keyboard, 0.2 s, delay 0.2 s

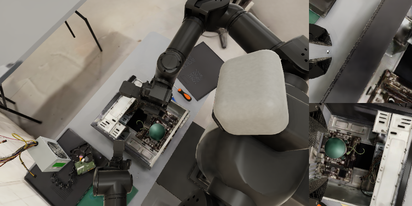R -12 731 220, -8 100 3, 35 0 94, 92. L -162 972 32, 2 97 24, 100 0 -8, 23. Camera 985, 0 93 35, 100 0 0

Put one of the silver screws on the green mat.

L> f1 x23
